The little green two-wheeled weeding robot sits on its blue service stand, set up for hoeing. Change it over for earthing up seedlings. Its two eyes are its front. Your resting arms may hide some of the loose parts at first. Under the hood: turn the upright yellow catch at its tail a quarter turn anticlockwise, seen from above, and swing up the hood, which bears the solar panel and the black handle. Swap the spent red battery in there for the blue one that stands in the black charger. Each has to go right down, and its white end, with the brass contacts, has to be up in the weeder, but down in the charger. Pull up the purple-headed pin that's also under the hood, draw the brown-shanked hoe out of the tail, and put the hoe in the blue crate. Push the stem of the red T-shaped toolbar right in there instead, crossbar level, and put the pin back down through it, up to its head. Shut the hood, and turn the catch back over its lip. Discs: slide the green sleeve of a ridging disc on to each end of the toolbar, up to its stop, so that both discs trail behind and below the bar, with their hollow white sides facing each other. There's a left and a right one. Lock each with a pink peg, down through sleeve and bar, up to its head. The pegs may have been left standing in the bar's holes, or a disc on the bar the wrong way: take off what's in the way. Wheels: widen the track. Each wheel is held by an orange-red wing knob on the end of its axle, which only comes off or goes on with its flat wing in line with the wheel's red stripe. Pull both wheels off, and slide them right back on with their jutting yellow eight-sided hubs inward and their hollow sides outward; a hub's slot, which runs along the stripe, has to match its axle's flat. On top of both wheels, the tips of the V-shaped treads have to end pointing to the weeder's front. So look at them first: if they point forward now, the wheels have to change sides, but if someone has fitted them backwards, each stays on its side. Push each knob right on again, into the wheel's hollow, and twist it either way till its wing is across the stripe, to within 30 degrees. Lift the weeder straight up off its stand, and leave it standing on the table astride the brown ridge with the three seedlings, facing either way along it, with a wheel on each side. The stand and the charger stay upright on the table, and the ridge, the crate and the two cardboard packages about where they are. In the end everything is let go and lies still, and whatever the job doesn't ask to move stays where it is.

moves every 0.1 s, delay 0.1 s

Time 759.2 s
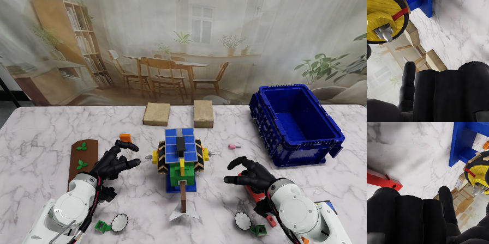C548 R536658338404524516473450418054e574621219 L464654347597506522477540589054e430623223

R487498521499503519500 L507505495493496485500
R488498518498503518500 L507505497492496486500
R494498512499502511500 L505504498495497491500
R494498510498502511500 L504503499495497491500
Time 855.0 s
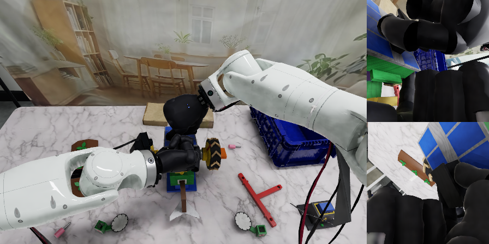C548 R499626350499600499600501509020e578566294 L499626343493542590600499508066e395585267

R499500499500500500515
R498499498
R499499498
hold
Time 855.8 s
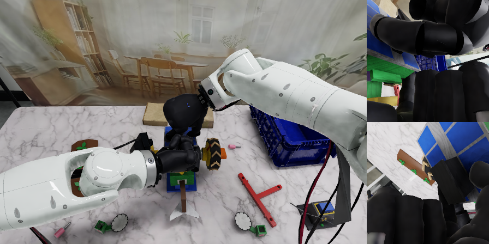C548 R498622349500600498600500509035e580565293 L499626343493543590600499508066e395585267

R506472505502504500500
R514476505503507501500e522481493
R519476505505509501500e528479489
R529481506506512499500
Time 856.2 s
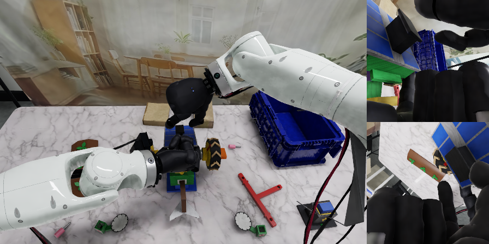C548 R503611352498600501600502499035e587560291 L499626343493543590600499508066e395585267

R530482505505515500500
R518488503504509501500
R517490501503509501500e520490486
R524488502503514501500e525488481
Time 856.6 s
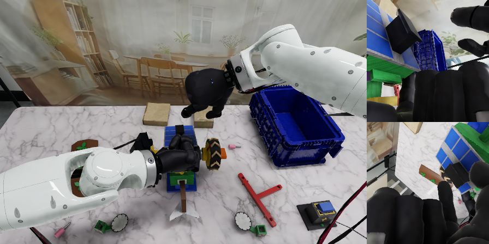C548 R512606353497600506598504482035e599557284 L499626343493543590600499508066e395584267

R535489505503517500500 L500491507496500500490
R531490502502516501500 L499482513492500500490
R529492501501516501500 L499476520491500499490
R528494500500516501500 L498475523492500499490
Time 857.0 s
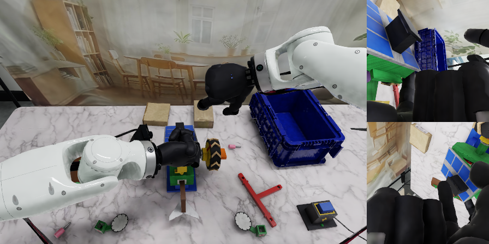C548 R526602355498600509591505458035e608555275 L499621346494553585600500507066e396582270

R525496499499517501500 L497478525492499499490
R523498499498517500500 L497481526492499500490
R520500497497516500500 L497484528492499500490
R517500497496516500500 L496487529491499500490
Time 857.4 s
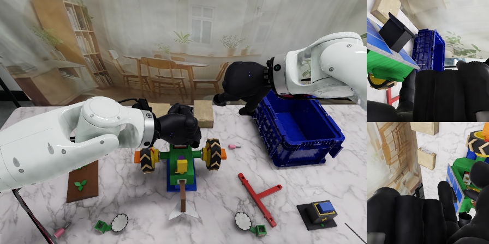C548 R535602354499600505578504437035e614554268 L499614355495563577600499507065e399578275

R515501497496516500500 L495491529491499500490
R514501496496516500500 L495494530491499500490
R508500498497509500500 L495497530490499500490
R502498499 L495500530490499500490
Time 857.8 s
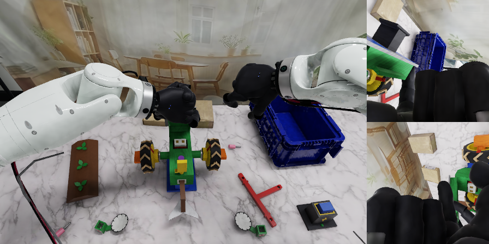C548 R541603353500600499564499423035e616554265 L498610366496573568600499507065e406575282

R500498501 L496503530490499500490
R501498501 L496505527491499501490
R501498501 L497506517494499501490
R501498501 L497507514495499501490
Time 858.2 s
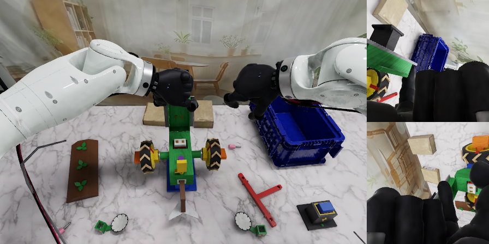C548 R540603353500600499564499423035e616554265 L497610376497580559600499508065e414571288

L497507513495500500490
L497508512495500501490
L497508510496499501490
L498506505
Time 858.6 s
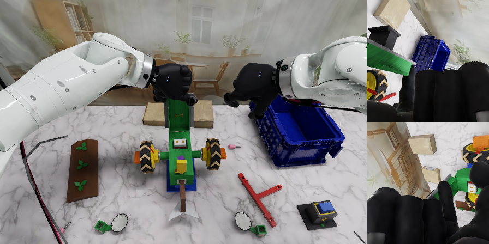C548 R540602353500600499564500423035e616554265 L497611381497584554600498508065e420569291

L498506504498500501490
L498507505497500501490
L497507506496500501490
L497508506496500501490
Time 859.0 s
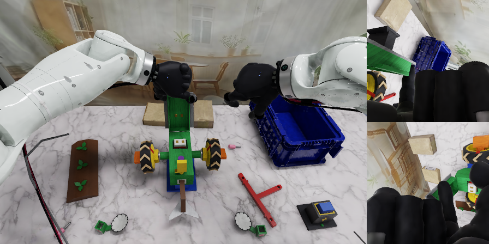C548 R541602353500600499564500423035e616554265 L497612383498586552600498508065e424568293

L498507505
L498506503
L498505500
L498505499
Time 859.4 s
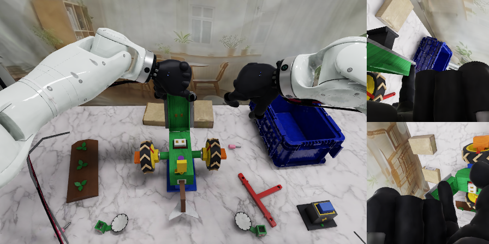C548 R541602353500600499564500423035e616554265 L497613384498587550600498508065e427567294

L498505499
L498505499
L498504499
L498504499
L498504499
L498504499
L498504499
L498504499
L498504499
L498504499
R499501515504504499508 L498504499499500501523
R499503530507508498508 L498504499499500501523
R497505533507509499500 L499503499499500500512
